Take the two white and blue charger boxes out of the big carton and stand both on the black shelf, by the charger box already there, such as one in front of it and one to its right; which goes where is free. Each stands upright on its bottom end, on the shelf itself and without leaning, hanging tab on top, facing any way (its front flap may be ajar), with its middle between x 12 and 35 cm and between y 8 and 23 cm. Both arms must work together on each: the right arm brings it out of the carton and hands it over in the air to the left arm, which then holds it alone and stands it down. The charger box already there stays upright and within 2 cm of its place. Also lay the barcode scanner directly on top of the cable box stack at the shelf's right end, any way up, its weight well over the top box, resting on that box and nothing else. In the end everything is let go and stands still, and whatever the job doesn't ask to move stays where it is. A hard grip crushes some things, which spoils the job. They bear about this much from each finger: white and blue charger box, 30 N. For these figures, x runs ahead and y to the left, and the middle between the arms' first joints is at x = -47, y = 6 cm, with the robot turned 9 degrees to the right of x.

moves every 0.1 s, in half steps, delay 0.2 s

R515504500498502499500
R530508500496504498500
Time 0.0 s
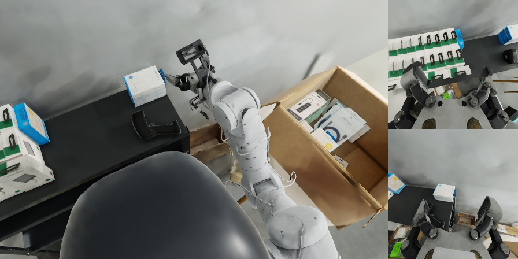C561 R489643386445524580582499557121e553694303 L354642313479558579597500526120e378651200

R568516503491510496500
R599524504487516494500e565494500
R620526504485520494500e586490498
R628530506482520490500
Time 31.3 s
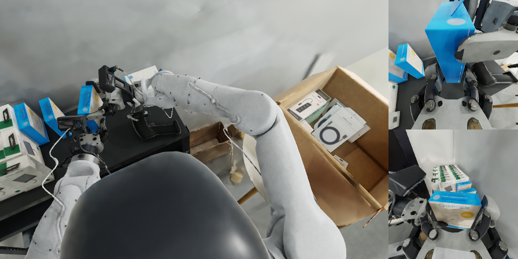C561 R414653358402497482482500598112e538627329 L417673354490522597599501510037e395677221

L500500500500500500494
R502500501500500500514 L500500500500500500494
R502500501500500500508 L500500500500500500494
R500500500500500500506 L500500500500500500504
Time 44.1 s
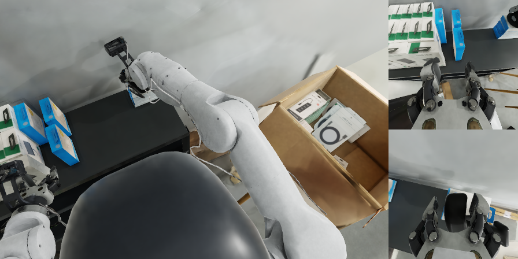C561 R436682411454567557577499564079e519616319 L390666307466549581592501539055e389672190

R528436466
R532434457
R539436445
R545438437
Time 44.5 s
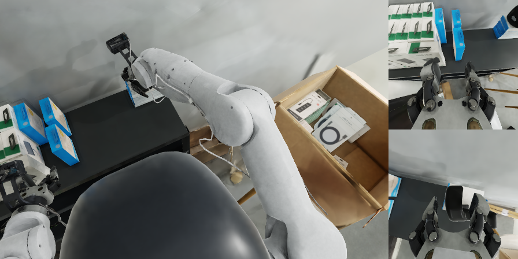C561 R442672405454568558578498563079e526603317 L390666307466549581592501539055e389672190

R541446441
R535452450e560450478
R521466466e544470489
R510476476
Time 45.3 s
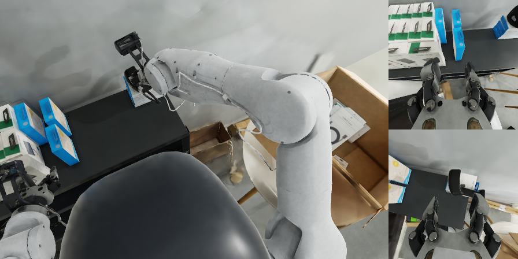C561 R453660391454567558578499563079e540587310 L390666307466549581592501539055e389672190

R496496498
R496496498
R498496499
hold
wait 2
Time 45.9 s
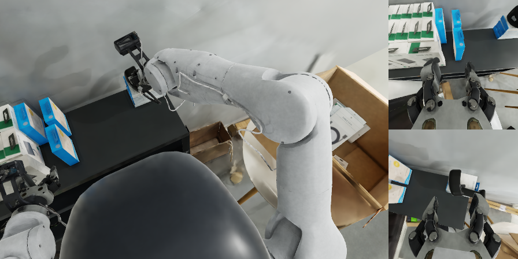C561 R453660391454567558577499563079e541587310 L390666307466549581592501539055e389672190

hold
hold
hold
hold
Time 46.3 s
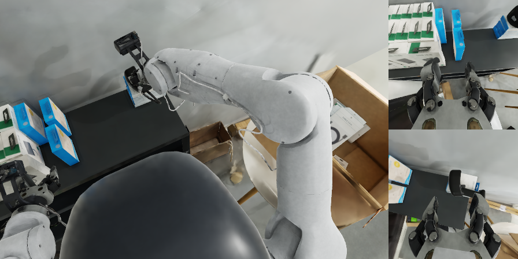C561 R453660391454567558577499563079e541587310 L390666307466549581592501539055e389672190

hold
hold
hold
hold
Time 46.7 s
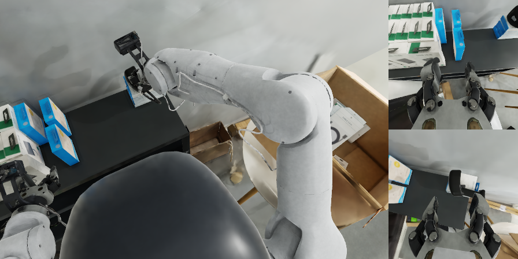C561 R453659391454567558577499563079e541587310 L390666307466549581592501539055e389672190

hold
hold
hold
hold
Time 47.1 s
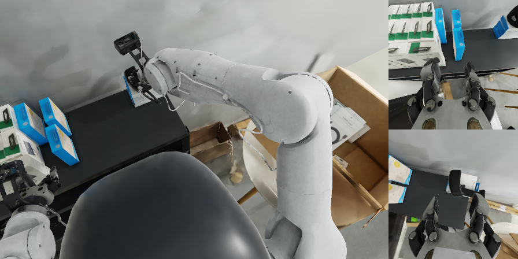C561 R453659391454567558577499563079e541587310 L390666307466549581592501539055e389672190

done
